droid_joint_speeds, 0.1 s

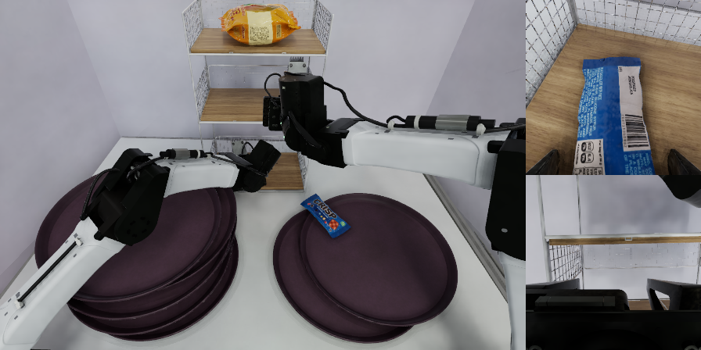R joints 45 121 101 8 42 9, 503 -51 298, 99 5 -16, -4 100 2, 79. L joints -41 154 127 -27 -42 -45, 537 77 33, 76 23 -61, 29 -96 0, 79. Camera -84 5 589, 75 0 -66, 1 -100 1

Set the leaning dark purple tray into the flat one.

[0.00, -0.01, 0.00, 0.01, -0.01, 0.00, 0.17, 0.00, 0.00, 0.00, 0.01, 0.00, 0.00, 0.16]
